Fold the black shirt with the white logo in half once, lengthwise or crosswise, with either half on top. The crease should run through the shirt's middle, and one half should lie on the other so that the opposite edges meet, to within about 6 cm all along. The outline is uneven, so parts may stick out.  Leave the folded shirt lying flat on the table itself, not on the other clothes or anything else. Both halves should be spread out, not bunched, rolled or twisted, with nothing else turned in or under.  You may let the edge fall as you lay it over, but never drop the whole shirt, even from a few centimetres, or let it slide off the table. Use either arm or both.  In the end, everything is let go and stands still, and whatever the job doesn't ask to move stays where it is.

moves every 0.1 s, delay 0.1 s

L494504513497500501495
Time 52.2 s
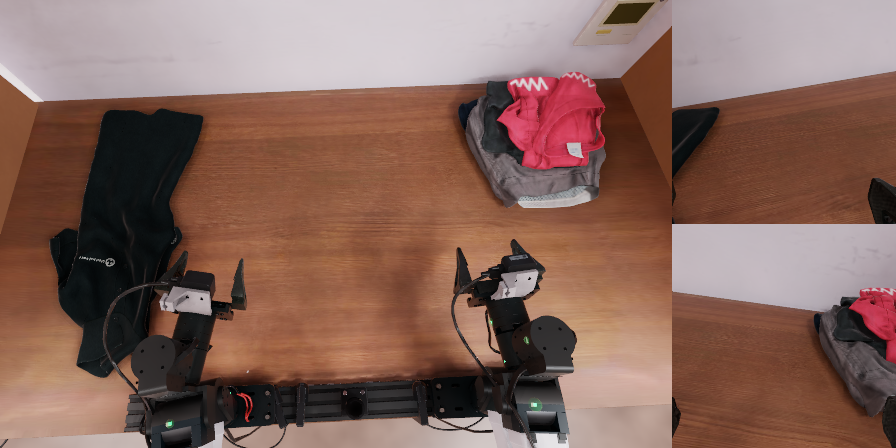C569 R565653299489512599599488512091 L445651294511511599599511488092

L488508526494499501495
L484518535488499501500
L490513525491500502500
L490499527495501504495
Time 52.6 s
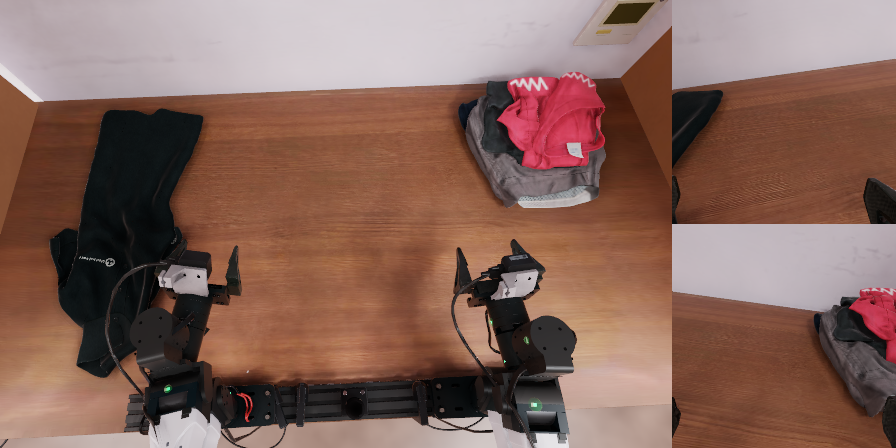C569 R565653299489512599599488512091 L441660303508525596599508489087

L487489534499501505495
L483490542497501505500
L488493531498501504500
L488491531499501505495
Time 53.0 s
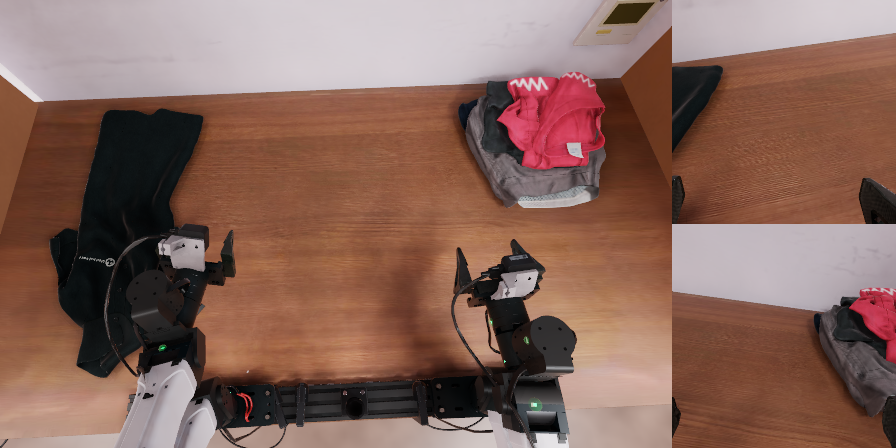C569 R565653299489512599599488512091 L437663311507533594599509489083

L485490537499501505495
L481493544497500505500
L484491534499500505500
L483492533499500505495
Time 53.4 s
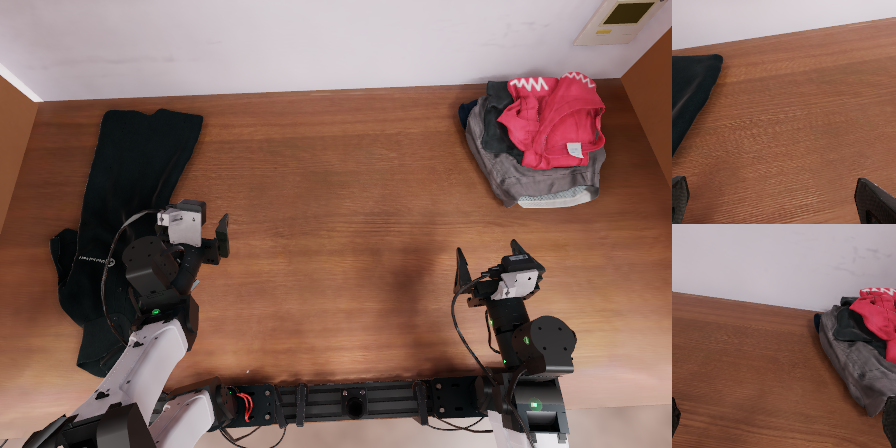C569 R565653299489512599599488512091 L434665322507540591599509488079

L481495536497500505495
L479498543495499505500
L483495534498499505500
L482495534498499505495
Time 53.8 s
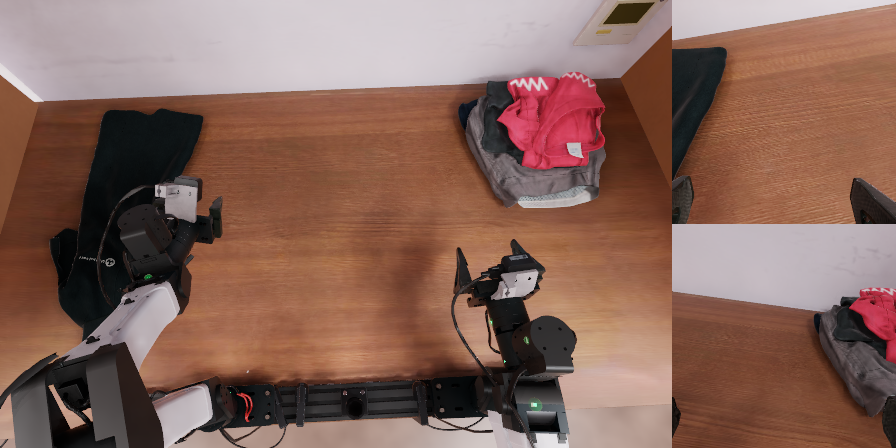C569 R565653299489512599599488512091 L429668333506548588599510488074

L481498537496499505495
L478499544495499505500
L481495534498499505500
L481495534498499505495
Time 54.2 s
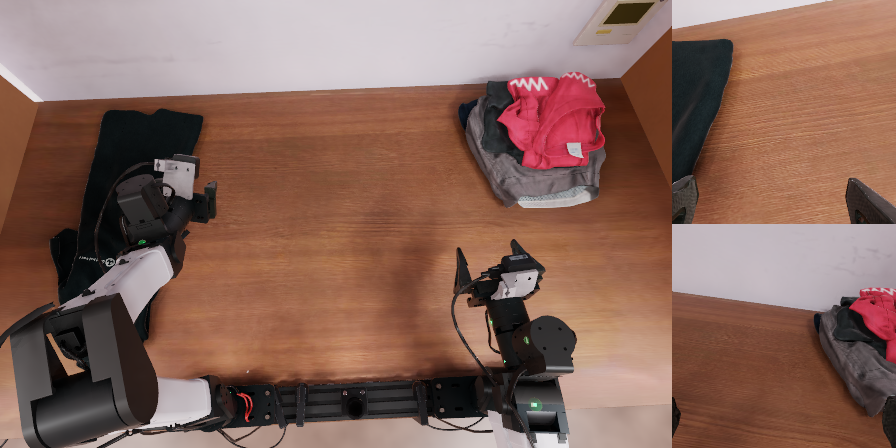C569 R565653299489512599599488512091 L424671343504556583599511488070

L480498537496499505495
L477500544495499506500
L481498534497499505500
L480497535498500505495
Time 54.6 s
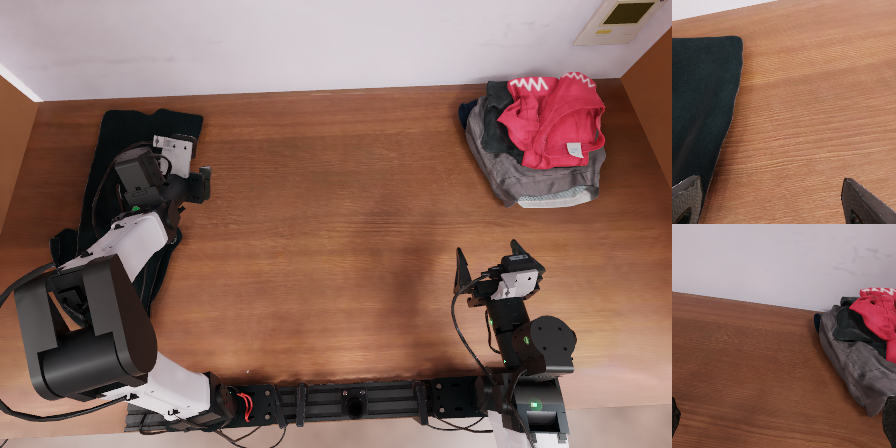C569 R565653299489512599599488512091 L420675354502563578599512488065

L479499538496500505495
L477500543495499505500
L481499534497499505500
L482497530499499505494
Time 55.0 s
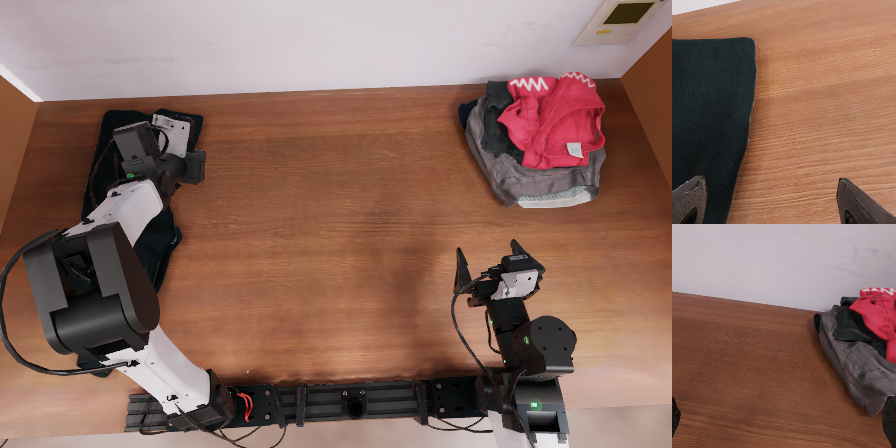C569 R565653299489512599599488512091 L415678364500570572598513488061

L484497527499500504494
L485497527499500504500
L487498523499500503500
L488497520499500503500
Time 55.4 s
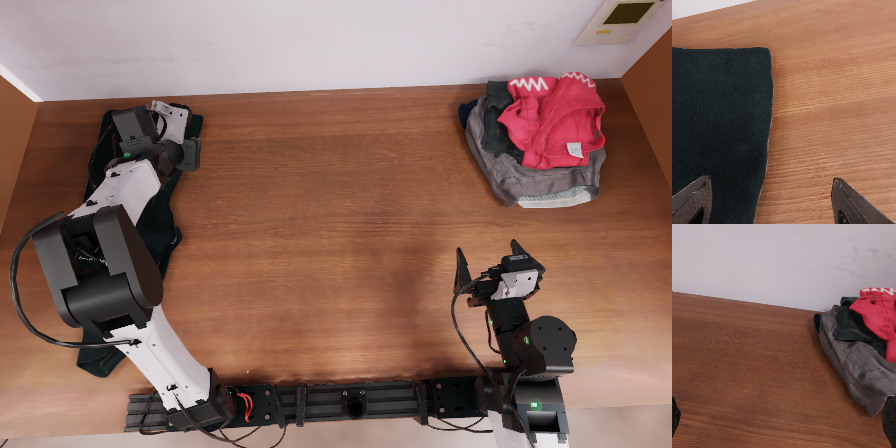C569 R565653299489512599599488512091 L412679370498573568598514488056

L489496517500500503500
L490496516501500503500
L491496515
L491497515500501503500
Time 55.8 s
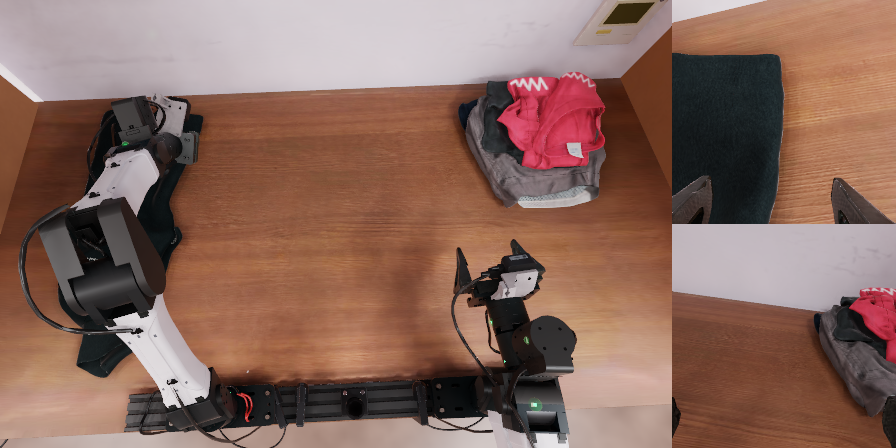C569 R565653299489512599599488512091 L411680374497574567598514488056

L491497514
L492496513
L494496510
L494496507
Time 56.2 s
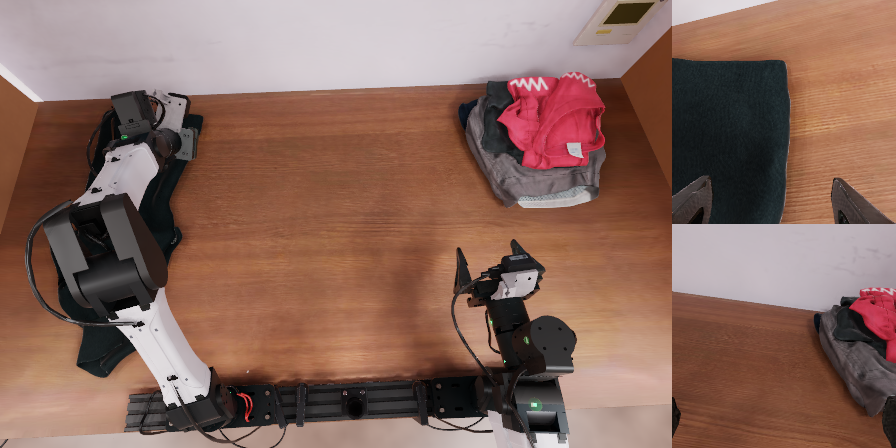C569 R565653299489512599599488512091 L410680376497575566598515488056

L495496507
L495496507
L495495507
L495495507
L495495507
L495496506
L495495507
L496496505
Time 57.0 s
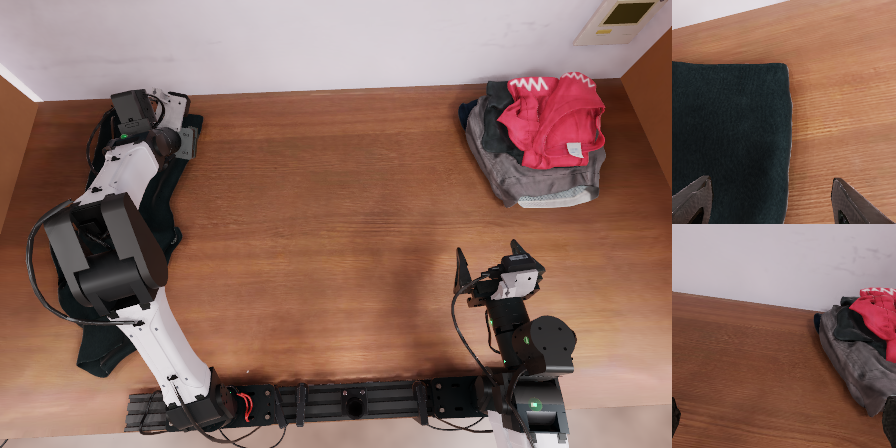C569 R565653299489512599599488512091 L409680376497575566598516487056

L496497504
L496498504
L496498504
L496498504
L496498504
L496497504
L496497504
L496497504
L496497504
L496497504
L496498502
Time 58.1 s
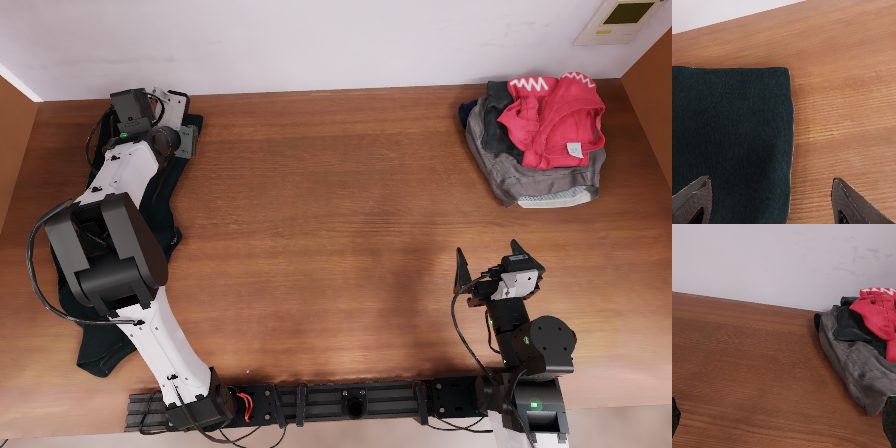C569 R565653299489512599599488512091 L409679377496574567598516487056

L497500501
hold
hold
hold
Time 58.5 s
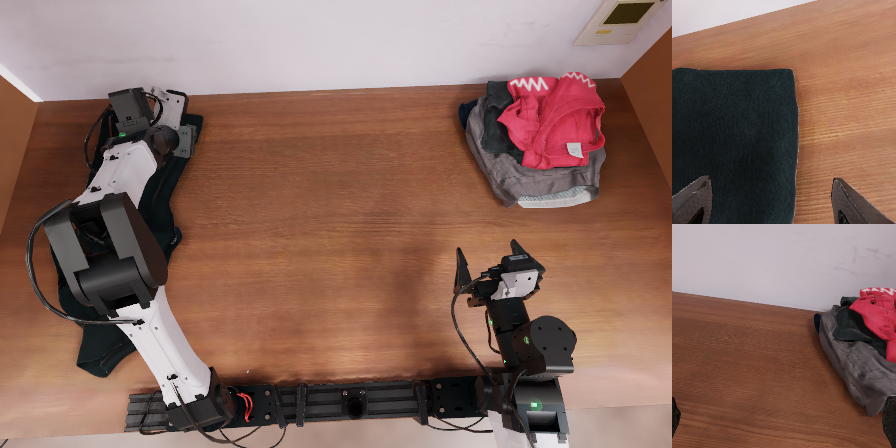C569 R565653299489512599599488512091 L408679377496574567598517487056

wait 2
L498513505
L496528509500501500500
L496528507
L497533506498502499500
L496531510500503499500
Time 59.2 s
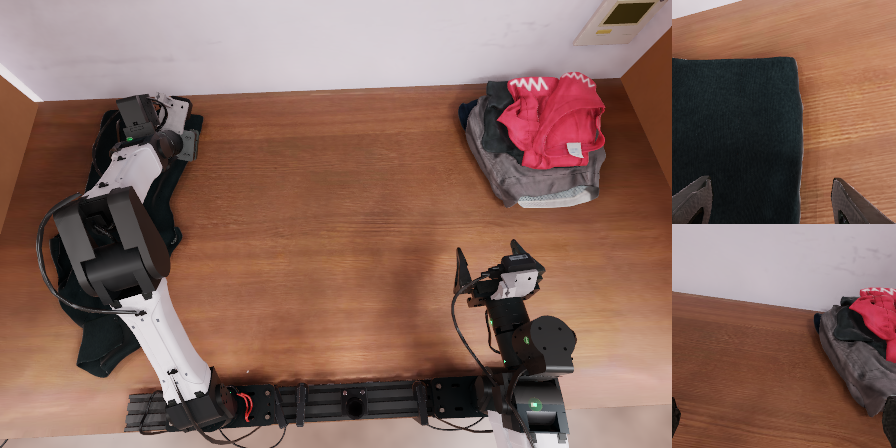C569 R565653299489512599599488512091 L407689379496576565598517486056

L498520511502503500500
L501517504501503499500
L503514501
L504514499500502498460
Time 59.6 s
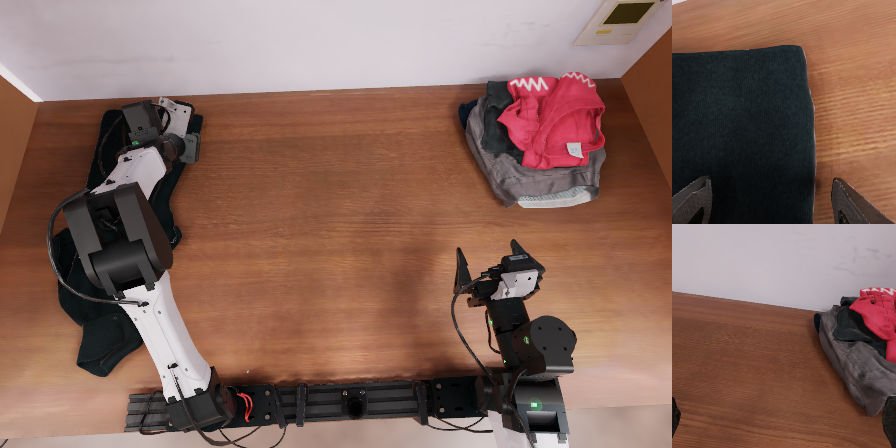C569 R565653299489512599599488512091 L405693382496574567597519486056

L504514497499501498460
L505516494497501498466
L505515494497501498472
L505514494497501498472
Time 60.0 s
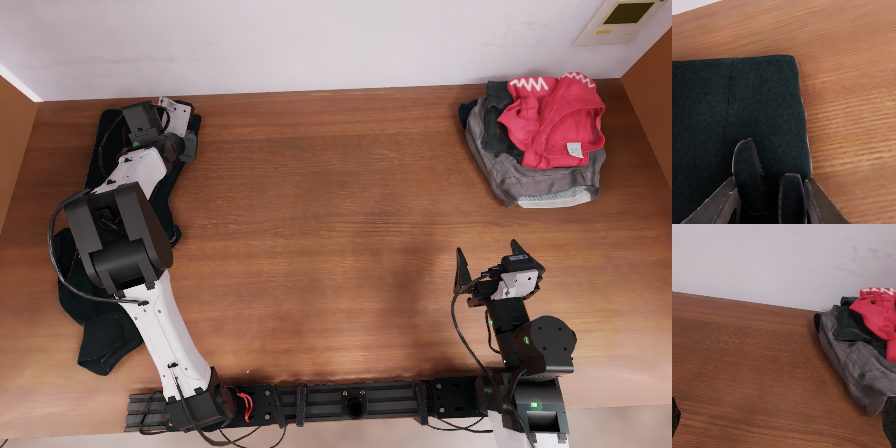C569 R565653299489512599599488512091 L405693383496573569597519485029

L505514494497501498472
L505506494497501498490
L505498494497501498490
L514496483497502498490
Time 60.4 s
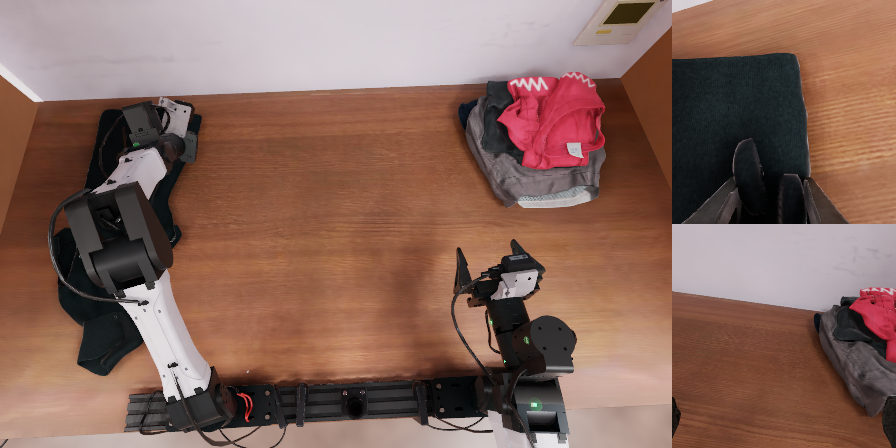C569 R565653299489512599599488512091 L405694383497573568597518485028

L524494473498504498490
L531494464498505498490
L535493461498508498490
L541492462499511499490
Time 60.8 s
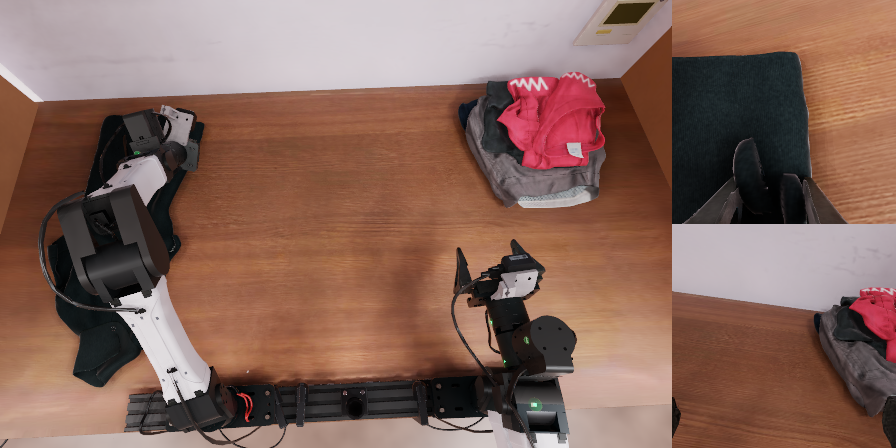C569 R565653299489512599599488512091 L409694374498574567597518483028

L541492465499513498490
L543492465500515498490
L544492464500516498490
L544492464500516499490
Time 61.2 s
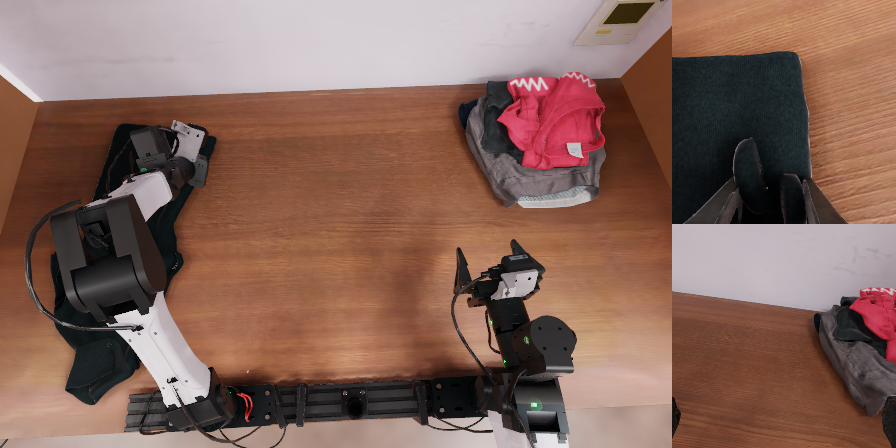C569 R565653299489513599599488512091 L417693364505575566595517473028

L546492463500517499490
L546493463501518498490
L547493461501518498490
L537493471501514498490
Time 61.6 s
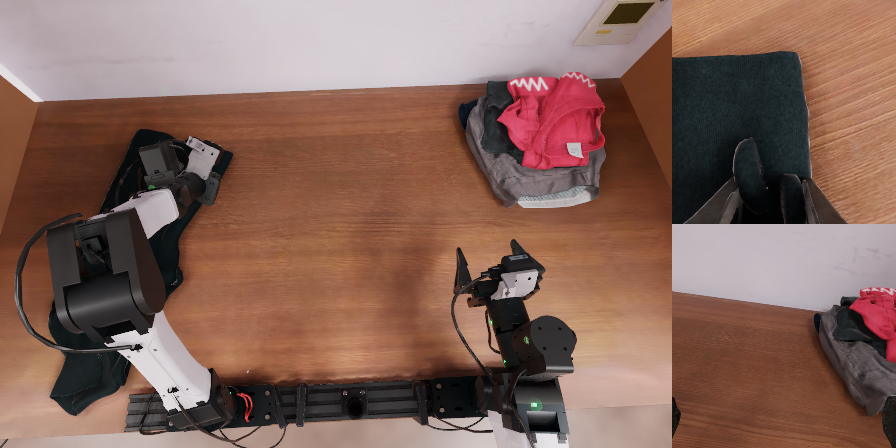C569 R565653299489513599599488512091 L426693355513576564591517462027

L537493470501515498490
L539493467502515498490
L544493461501517498490
L537493470501514498490
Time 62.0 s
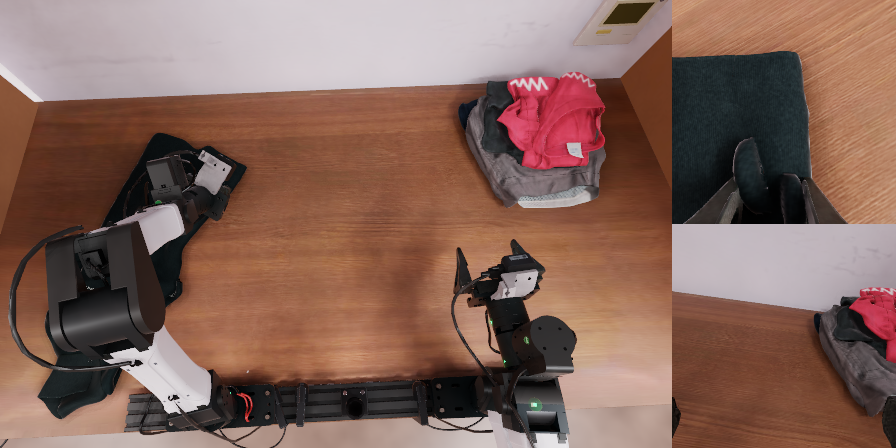C569 R565653299489513599599488512091 L435693345521576562585517451027

L536494469502515498490
L538494465502515498490
L542494461501517498490
L536494469501514498490
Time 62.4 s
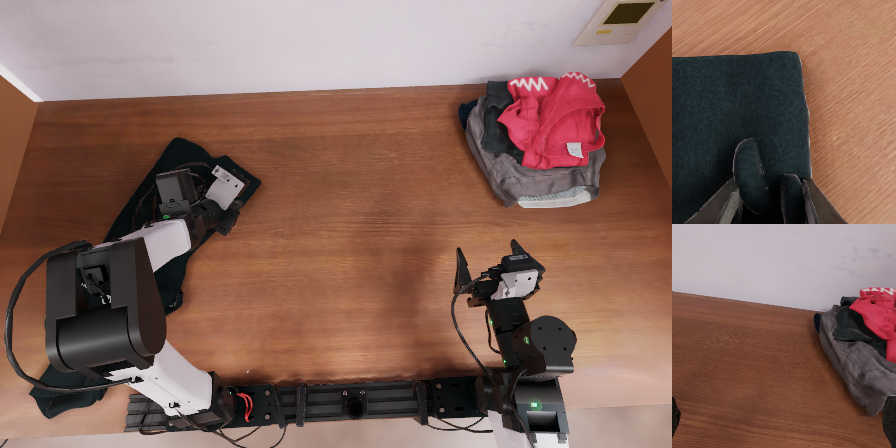C569 R565653299489513599599488512091 L441693338527576560580517442027

L531494472501513498490
L528494473501511498490
L528494473501511498490
L526495475501510497490
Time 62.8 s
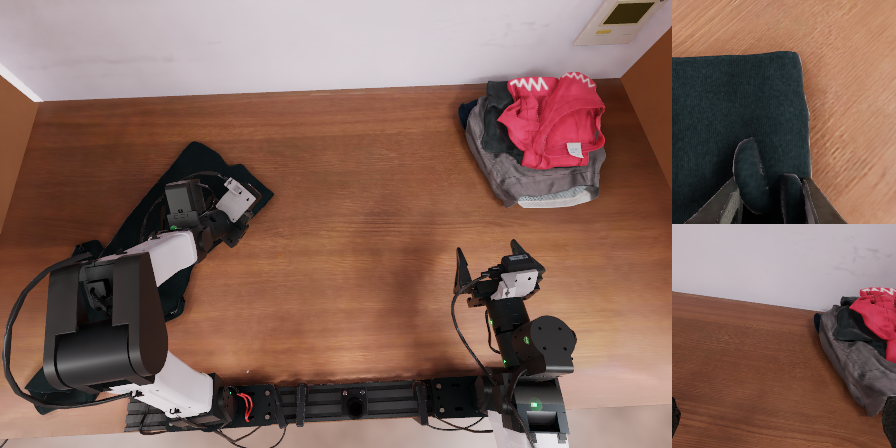C569 R565653299489513599599488512091 L448693331533576556574517435027

L524495478501509497490
L522495480501508497490
L521495482501508498490
L520495482501508498490
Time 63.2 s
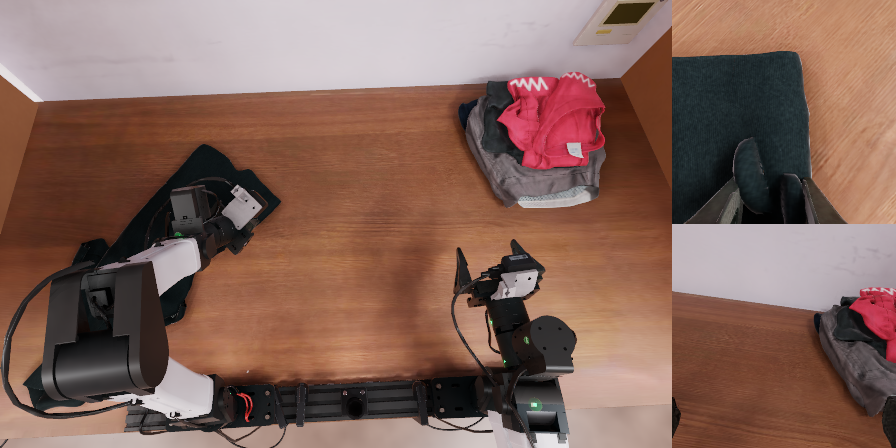C569 R565653299489513599599488512091 L451693328535576555571517431027

L519495482501507498490
L519495481501507497490
L518495483501506497490
L515495486501506497490
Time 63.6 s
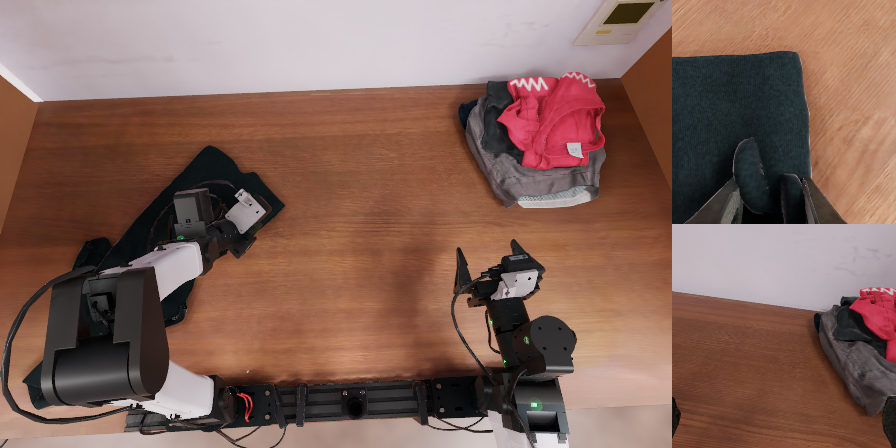C569 R565653299489513599599488512091 L453693326537576554569517429027

L514495488501505497490
L513495488501505497490
L513495488501504497490
L513495488501504497490
L513495489501504498490
L513495489501504498490
L513494489501504498490
L512494489501504498490
L512494489501504498490
L512494489501504498490
L512494489501504498490
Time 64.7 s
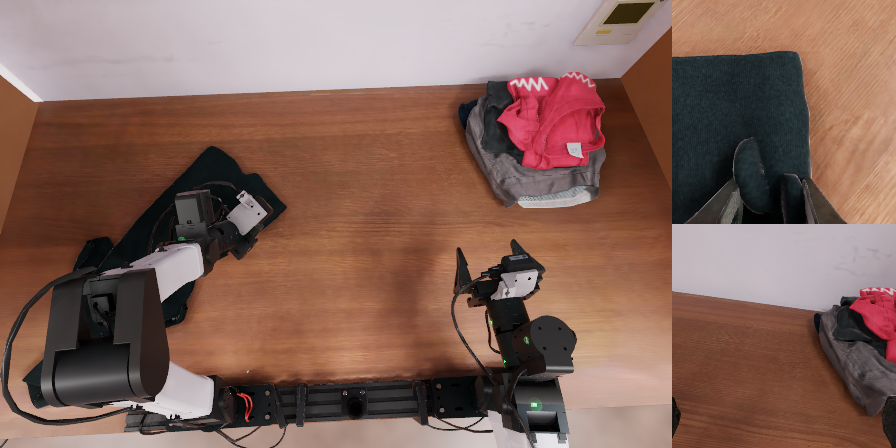C569 R565653299489513599599488512091 L454693326538576553568516429027

L512494489501504498490
L510496492501503498490
L506498495501502498490
L503499497
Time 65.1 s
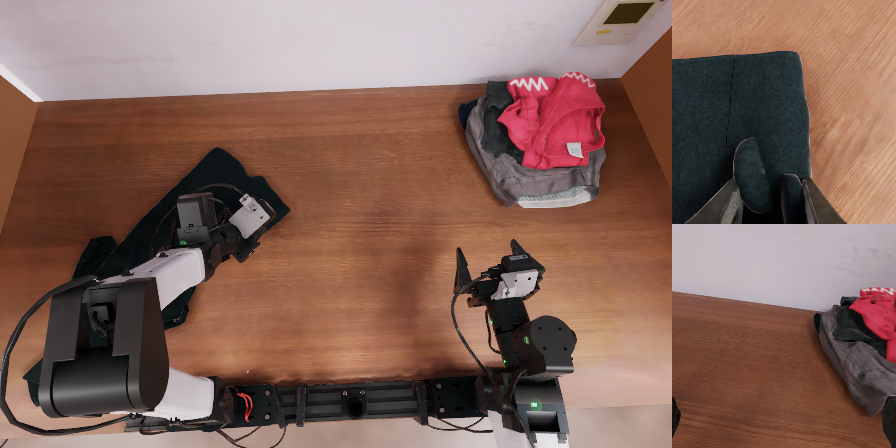C569 R565653299489513599599488512091 L456692323539575553567516427027

L502499499
L501498500
L501498500
L501498500
L501498500
L501498500
hold
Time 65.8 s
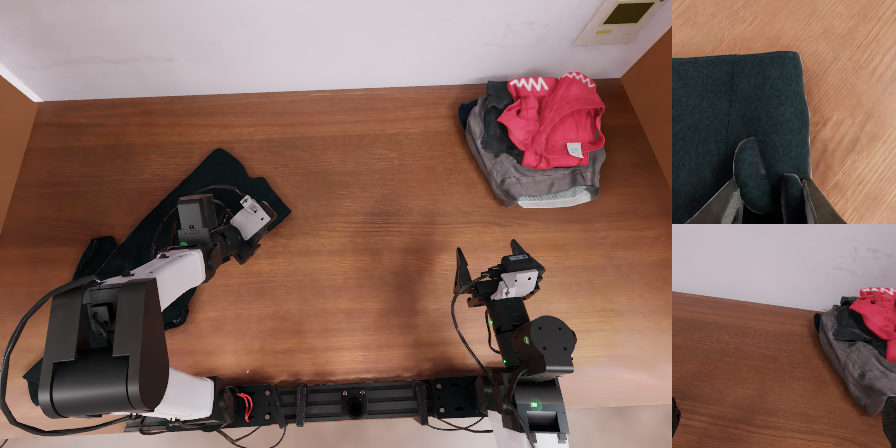C569 R565653299489513599599488512091 L456692323540575553566516427027

hold
hold
hold
hold
L500500500500500500520
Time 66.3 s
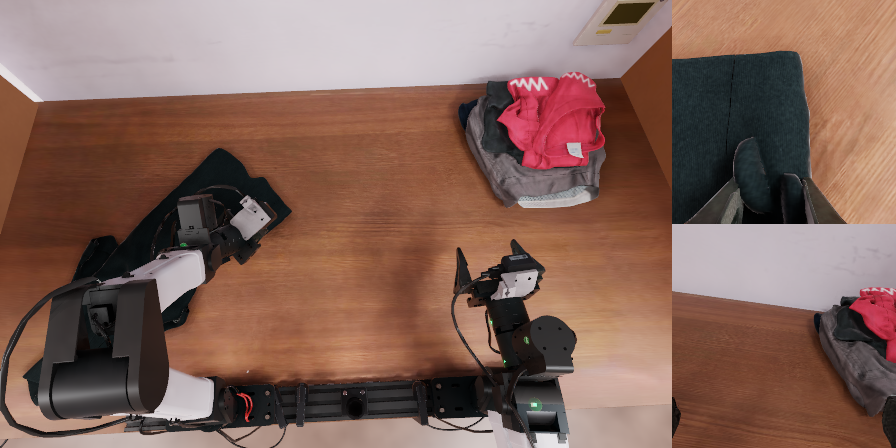C569 R565653299489513599599488512091 L457692323541574553566516427027

L500500500500500500520
L500500500500500500516
hold
hold
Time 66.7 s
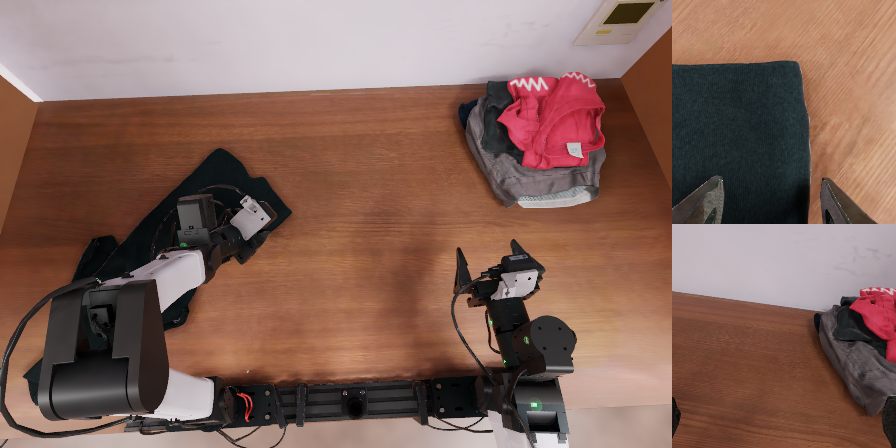C569 R565653299489513599599488512091 L457691323541574553566516426045

hold
L497488504498488500506
L495474508497476500506
L492468514497466499507
